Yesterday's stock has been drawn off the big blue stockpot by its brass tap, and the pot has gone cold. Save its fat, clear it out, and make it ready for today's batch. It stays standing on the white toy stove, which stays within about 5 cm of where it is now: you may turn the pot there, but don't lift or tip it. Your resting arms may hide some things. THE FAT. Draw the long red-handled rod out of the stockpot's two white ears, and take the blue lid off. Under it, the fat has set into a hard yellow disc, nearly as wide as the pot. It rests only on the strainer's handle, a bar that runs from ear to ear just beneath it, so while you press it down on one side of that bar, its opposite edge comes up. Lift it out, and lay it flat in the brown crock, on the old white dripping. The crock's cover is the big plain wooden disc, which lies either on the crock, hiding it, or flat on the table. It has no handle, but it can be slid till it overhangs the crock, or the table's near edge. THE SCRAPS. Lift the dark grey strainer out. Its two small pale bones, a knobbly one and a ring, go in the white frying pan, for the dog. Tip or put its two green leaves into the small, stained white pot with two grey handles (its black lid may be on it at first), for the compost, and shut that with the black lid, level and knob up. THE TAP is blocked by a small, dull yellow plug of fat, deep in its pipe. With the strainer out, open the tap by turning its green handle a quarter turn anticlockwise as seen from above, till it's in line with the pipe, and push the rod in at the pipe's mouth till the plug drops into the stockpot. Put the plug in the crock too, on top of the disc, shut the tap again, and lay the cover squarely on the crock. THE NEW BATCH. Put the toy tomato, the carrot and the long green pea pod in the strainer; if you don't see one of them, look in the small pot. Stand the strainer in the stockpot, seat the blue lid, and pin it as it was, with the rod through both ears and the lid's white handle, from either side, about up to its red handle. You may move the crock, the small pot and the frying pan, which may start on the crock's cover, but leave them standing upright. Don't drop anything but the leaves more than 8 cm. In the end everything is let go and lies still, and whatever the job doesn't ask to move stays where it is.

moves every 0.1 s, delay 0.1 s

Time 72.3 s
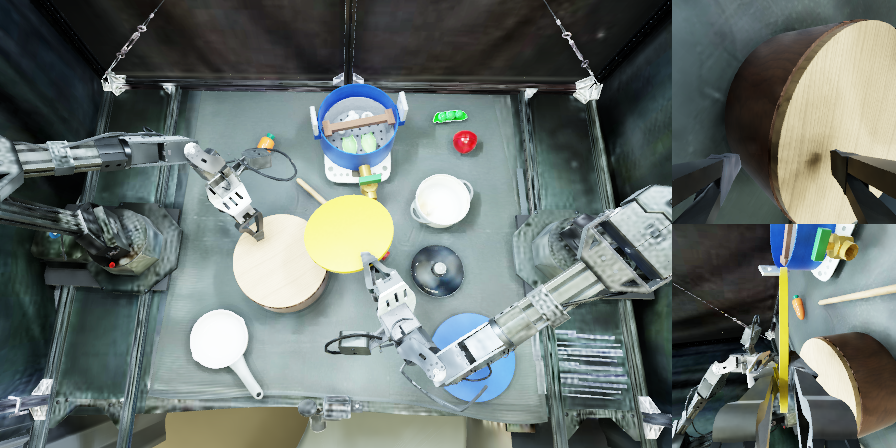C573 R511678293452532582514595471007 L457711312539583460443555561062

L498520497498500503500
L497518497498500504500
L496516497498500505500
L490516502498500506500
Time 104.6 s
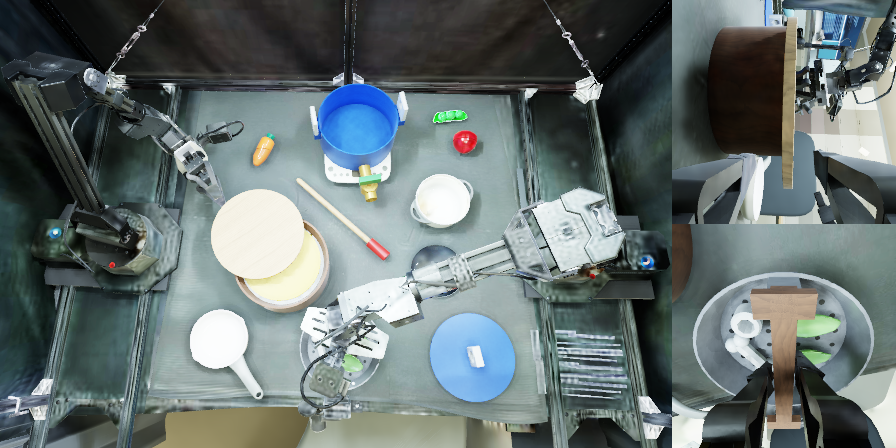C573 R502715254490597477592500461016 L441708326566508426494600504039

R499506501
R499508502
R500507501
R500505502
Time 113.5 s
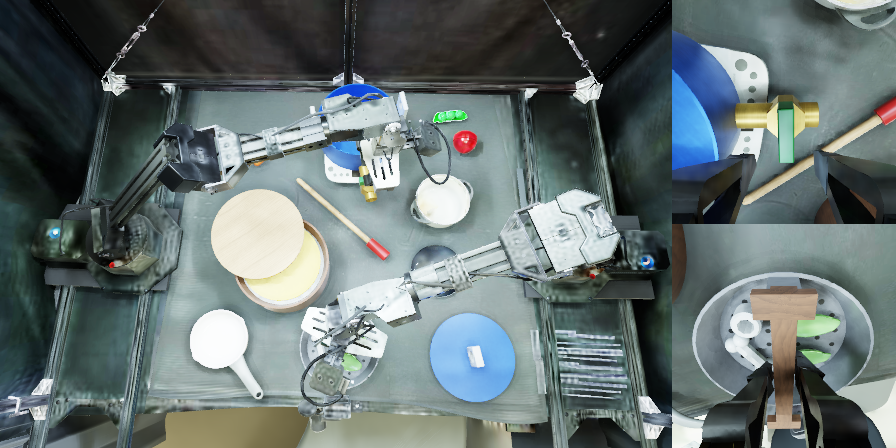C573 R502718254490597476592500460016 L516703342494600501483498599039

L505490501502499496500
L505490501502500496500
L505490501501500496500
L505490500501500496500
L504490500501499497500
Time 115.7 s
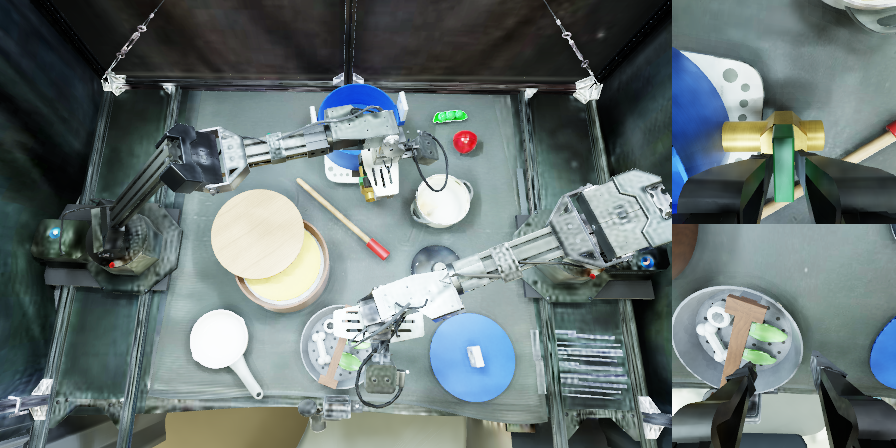C573 R518707262495599485600505497045 L517712341494600500483499599013

R524494513504478503500 L504492504502499497490
R522495515505477503500 L504492504502492497490
R520496518505478502500 L504491504502484497490
R517497521505478502500 L504491503502472497490
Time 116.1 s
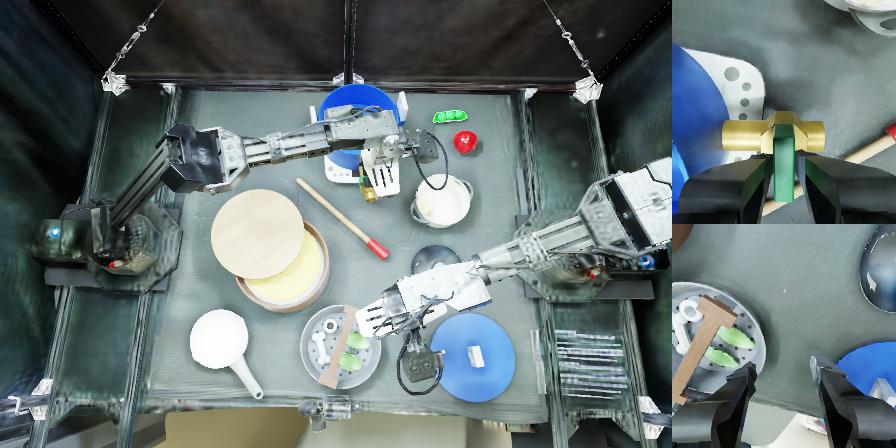C573 R526706268496599489597506525045 L517712342494600500478498597013

R514497524504478502500 L504492503502463497490
R511498527504479501500 L504492503502459497490
R509499528504479500500 L504491503502458497490
R508503530504479500500 L504491504502458497490
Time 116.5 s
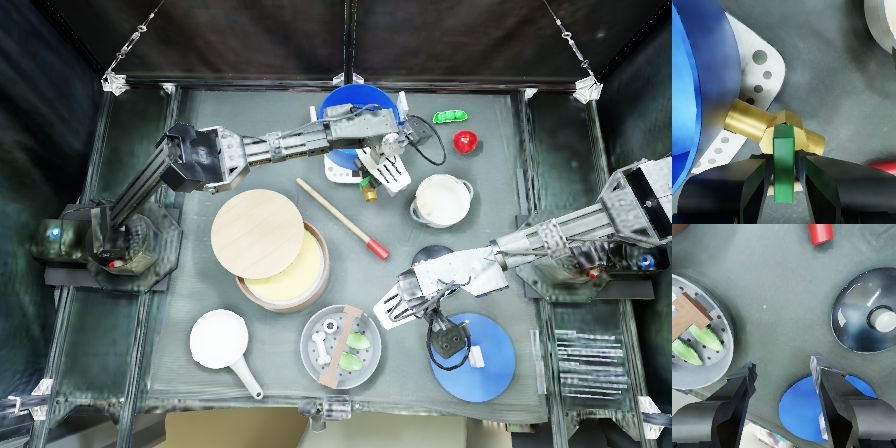C573 R531706278498600494586505551045 L515712342494600499437497578013

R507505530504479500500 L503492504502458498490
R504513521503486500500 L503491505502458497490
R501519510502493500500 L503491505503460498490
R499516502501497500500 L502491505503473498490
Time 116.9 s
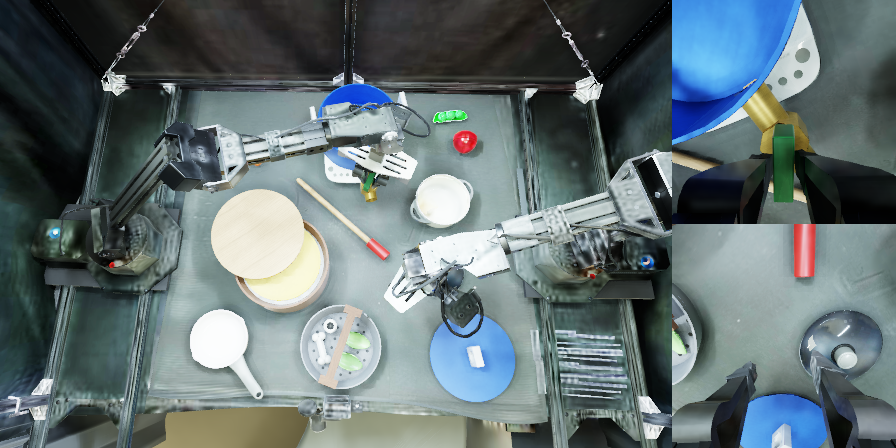C573 R534709287500600497573502568045 L513712342495600497406496535013

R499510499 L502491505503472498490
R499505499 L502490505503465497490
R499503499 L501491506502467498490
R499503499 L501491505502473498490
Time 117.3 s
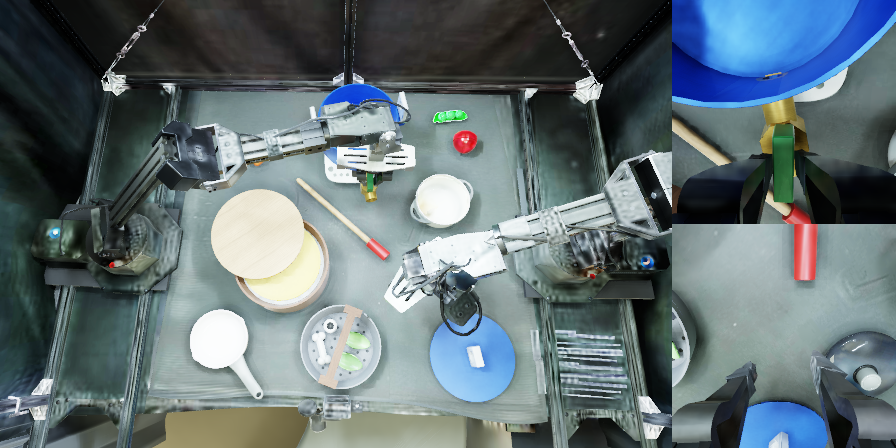C573 R534711288499600498573502569045 L512712341496600497400495496013

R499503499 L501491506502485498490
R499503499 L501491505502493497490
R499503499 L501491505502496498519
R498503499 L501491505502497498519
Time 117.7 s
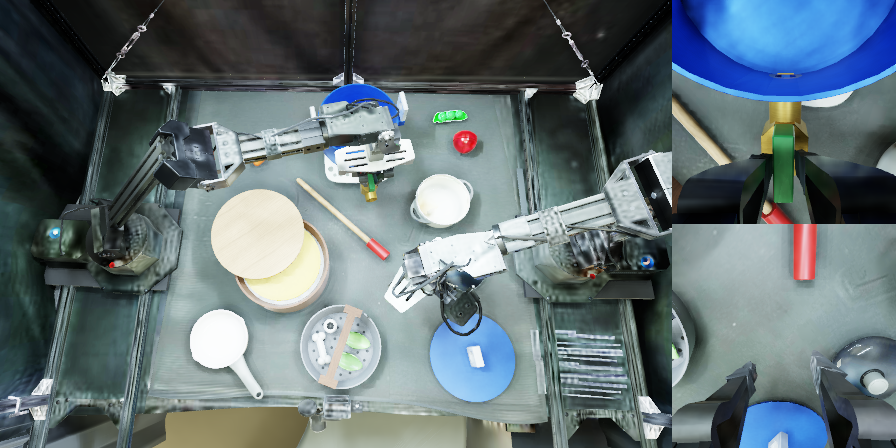C573 R534711288499600498573502569045 L512712341496600496402496480015

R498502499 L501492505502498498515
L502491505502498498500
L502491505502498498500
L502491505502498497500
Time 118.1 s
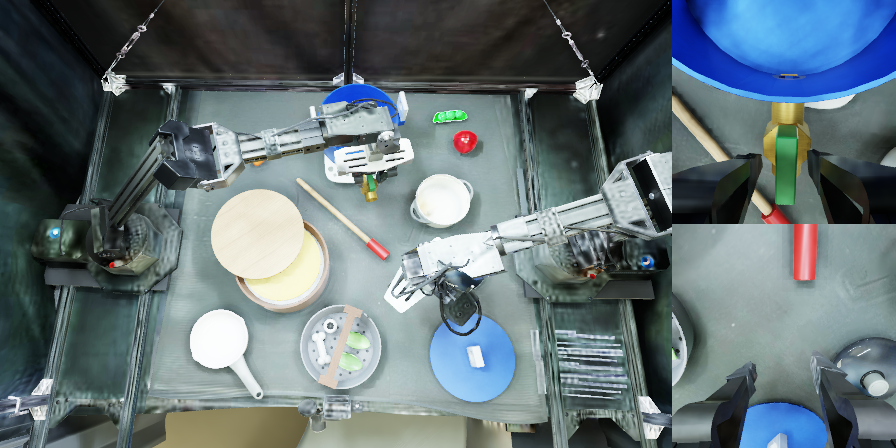C573 R534712288500600498572501569045 L511712341496600496402495479031

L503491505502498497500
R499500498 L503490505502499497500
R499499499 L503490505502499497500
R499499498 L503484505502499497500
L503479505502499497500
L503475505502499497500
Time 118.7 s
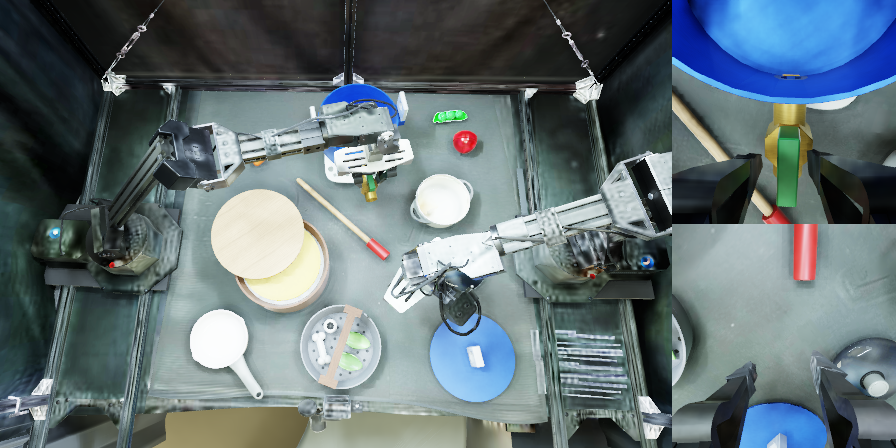C573 R534712288500600498572501569045 L511712341495600496402495479031

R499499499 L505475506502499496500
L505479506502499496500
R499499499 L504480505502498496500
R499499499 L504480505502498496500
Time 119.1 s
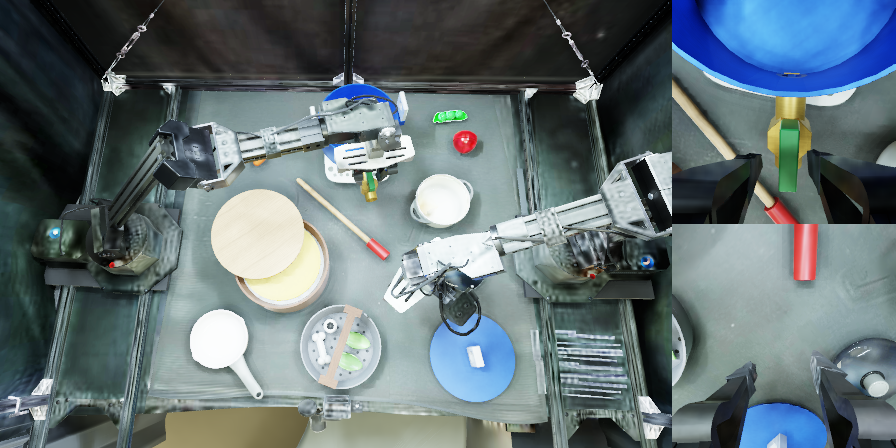C573 R534712288500600498572501569045 L511709341495600496402494479031

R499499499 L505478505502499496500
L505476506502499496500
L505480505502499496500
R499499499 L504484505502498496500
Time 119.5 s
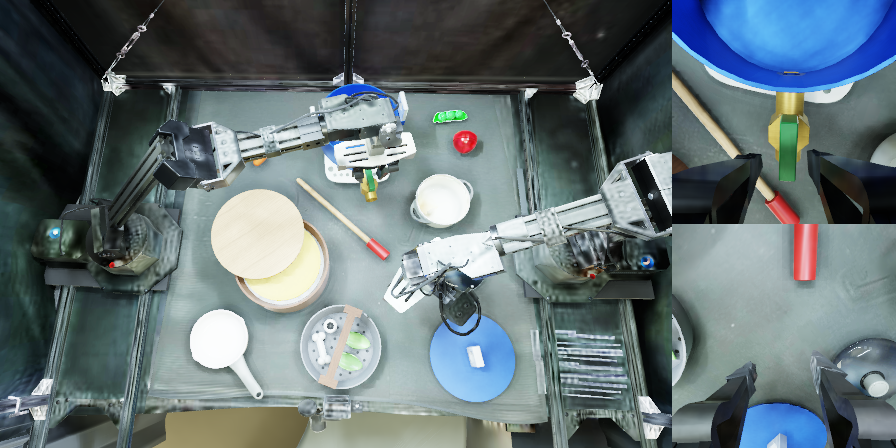C573 R534712288500600498572501569045 L511706341495600496402494479031

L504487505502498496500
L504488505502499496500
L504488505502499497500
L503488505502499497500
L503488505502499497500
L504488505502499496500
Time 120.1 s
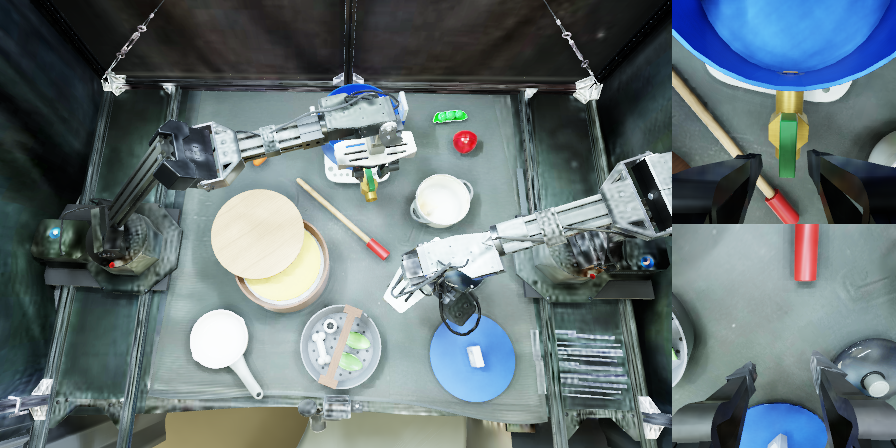C573 R533712288500600498572502569045 L511705341495600496402495479031

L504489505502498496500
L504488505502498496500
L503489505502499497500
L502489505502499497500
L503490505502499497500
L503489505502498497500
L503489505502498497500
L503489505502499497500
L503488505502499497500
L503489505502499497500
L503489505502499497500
